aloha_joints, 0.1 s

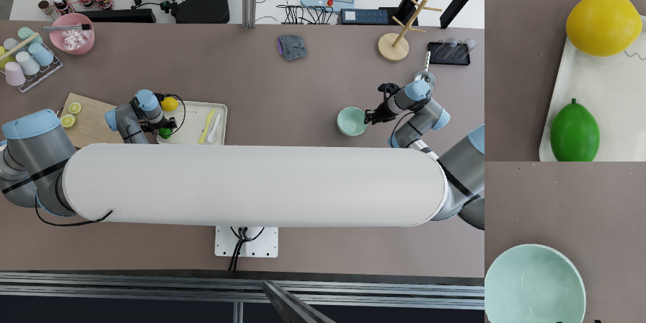R joints 59 -96 98 -53 135 50, 433 -531 96, 0 21 -98, -2 -98 -21, 34. L joints -39 -96 -110 -102 -116 -71, 388 374 80, 0 0 -100, 16 -99 0, 78. Camera -163 19 1561, 27 0 -96, 1 -100 0
[-0.676, -1.680, -1.927, -1.782, -2.025, -1.239, 0.89, 1.024, -1.675, 1.714, -0.928, 2.359, 0.876, 0.39]

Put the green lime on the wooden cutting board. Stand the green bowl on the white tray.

[-0.670, -1.721, -1.811, -1.860, -2.021, -1.250, 0.89, 1.007, -1.623, 1.602, -0.854, 2.350, 0.895, 0.39]
